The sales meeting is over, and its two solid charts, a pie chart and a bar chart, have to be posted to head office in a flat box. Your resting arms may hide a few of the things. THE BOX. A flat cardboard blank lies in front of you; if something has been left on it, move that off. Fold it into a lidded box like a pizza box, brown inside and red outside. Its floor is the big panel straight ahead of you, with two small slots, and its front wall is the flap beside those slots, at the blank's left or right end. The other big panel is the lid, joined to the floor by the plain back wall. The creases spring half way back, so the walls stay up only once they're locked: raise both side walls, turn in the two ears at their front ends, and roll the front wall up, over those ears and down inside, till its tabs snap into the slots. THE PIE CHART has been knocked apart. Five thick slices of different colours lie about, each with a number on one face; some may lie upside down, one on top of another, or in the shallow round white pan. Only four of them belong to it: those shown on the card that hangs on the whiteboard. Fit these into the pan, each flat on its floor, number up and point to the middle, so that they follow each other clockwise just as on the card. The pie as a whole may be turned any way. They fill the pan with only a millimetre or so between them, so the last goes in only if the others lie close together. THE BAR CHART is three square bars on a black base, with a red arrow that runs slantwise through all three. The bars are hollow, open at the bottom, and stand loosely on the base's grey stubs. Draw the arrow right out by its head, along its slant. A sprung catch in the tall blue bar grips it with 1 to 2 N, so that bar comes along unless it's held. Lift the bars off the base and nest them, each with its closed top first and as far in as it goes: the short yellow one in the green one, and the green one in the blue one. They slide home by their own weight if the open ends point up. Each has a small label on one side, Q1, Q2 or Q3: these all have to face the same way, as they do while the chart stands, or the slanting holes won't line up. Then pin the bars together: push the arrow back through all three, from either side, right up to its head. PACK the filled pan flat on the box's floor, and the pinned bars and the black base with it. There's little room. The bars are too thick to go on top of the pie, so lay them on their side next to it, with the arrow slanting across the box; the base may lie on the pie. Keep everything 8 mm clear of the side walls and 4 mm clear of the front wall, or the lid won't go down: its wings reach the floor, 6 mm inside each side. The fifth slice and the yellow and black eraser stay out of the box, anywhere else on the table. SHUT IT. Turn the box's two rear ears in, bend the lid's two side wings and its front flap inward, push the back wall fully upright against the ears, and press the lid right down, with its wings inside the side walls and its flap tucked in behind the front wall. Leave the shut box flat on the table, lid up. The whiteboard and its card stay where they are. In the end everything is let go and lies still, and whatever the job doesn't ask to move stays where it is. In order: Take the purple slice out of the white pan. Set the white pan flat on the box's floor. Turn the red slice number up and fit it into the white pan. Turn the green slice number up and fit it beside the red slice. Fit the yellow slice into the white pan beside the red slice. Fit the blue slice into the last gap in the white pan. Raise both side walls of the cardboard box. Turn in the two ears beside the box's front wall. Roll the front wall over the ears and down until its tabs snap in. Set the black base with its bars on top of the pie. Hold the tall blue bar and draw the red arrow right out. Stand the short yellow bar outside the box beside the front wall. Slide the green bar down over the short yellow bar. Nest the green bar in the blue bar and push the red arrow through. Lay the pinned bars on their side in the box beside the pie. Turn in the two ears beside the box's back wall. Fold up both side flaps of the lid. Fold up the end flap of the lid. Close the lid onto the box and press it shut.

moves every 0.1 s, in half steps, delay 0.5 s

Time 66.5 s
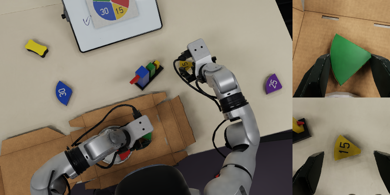C573 R535722351471577557589500545070e559681286 L500731298555578529544502410048e443683259

L501496502
hold
hold
hold
R482472470498478493500 L501500498498500499514
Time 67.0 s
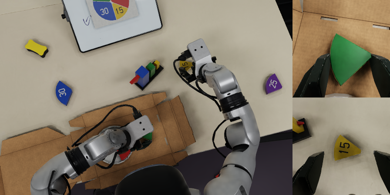C573 R535722351471577557589500545070e559681286 L501731298556578529544501410048e443683259

R462444439495458488500
R443436412492442485500 L500500500500500500509
R435448402487438486500
R440472399488436484500 L490474497
R441490397486436483500 L481448494500498500500
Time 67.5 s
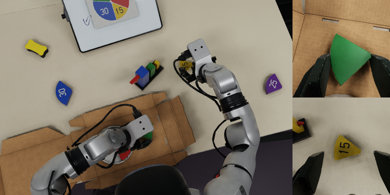C573 R535722350471577557589499546070e559681286 L501730298556577529545501411050e443683258

R441504395487434481500 L451436496502492494500
R443506396489434482500 L429438502505488491500
R449512397489436482505 L402444508508482486500
R449516397487436481505e483472516 L397446511511482483500
R450524400487438481500e473476519 L387446517514480481500
